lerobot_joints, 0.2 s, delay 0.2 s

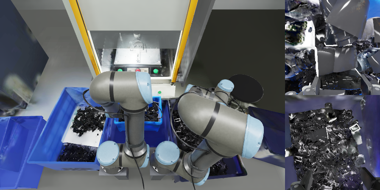R joints -119 -96 -128 -48 90 -29, 304 -470 447, 0 0 -100, 0 -100 0, 87. L joints -91 -111 -146 -15 91 -11, 337 11 313, 0 1 -100, 17 -99 -1, 72. Camera -197 -25 1441, 55 0 -84, 0 -100 0
{"right_j1.pos": -118.6, "right_j2.pos": -96.1, "right_j3.pos": -127.8, "right_j4.pos": -47.8, "right_j5.pos": 90.0, "right_j6.pos": -29.0, "right_grip.pos": 99, "left_j1.pos": -91.2, "left_j2.pos": -111.2, "left_j3.pos": -145.5, "left_j4.pos": -14.8, "left_j5.pos": 90.8, "left_j6.pos": -11.4, "left_grip.pos": 82}

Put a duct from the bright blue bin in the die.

{"right_j1.pos": -118.7, "right_j2.pos": -96.0, "right_j3.pos": -127.8, "right_j4.pos": -47.9, "right_j5.pos": 90.0, "right_j6.pos": -29.0, "right_grip.pos": 100, "left_j1.pos": -91.2, "left_j2.pos": -106.7, "left_j3.pos": -145.2, "left_j4.pos": -19.6, "left_j5.pos": 90.8, "left_j6.pos": -11.4, "left_grip.pos": 37}
